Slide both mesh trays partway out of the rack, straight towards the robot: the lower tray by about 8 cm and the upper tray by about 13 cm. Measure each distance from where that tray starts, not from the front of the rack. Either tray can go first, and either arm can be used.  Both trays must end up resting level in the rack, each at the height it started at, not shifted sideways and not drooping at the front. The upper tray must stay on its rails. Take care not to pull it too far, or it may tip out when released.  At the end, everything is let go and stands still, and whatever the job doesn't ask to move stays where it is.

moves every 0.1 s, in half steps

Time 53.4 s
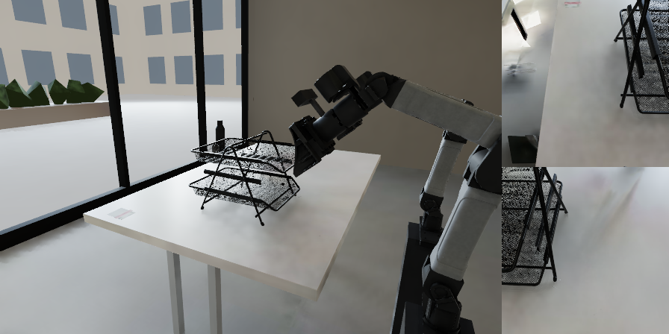C516 R585554536432566533545502589073 L529553425434565536547499588072

R493506496494506506500 L502502508508496498500
R488512492486510510500 L502504516519492496500
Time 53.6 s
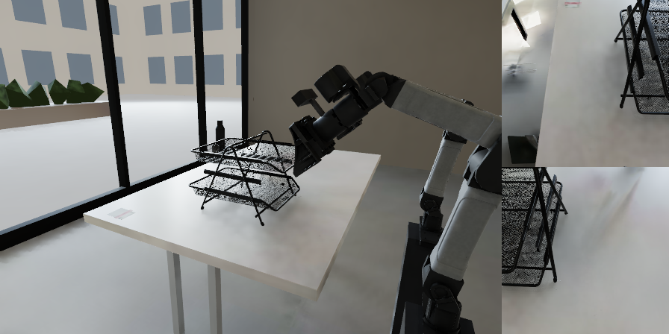C516 R585554536432566533545502589073 L529553425434565536547499588072

R473530479476518518495 L504510537533486494500
R460550466467524521495 L510518557543482490500
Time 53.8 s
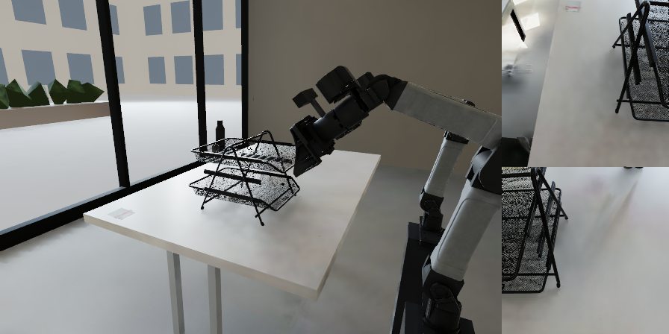C516 R583555534430564533549509587067 L529554427432563539543491590072

R448560455462526525495 L511520573551480489494
R441558455459530528500 L510518582556480489494
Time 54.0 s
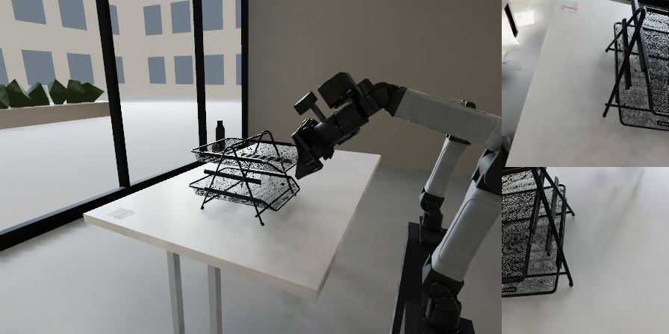C516 R580561530429564529552520583065 L530556432432560542539480590066

R440552460459534532494 L507512582557478490494
R440546464460536534500 L507508582559476492500
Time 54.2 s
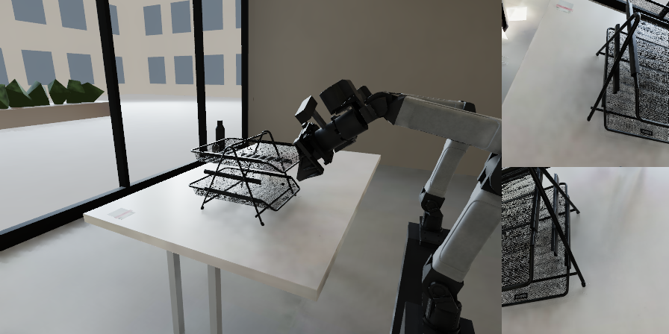C516 R576566526427563528556531577061 L532558438432557547534468588064

R440542464461538536494 L506504584559474492495
R440540464461538536500 L504504580559472492500
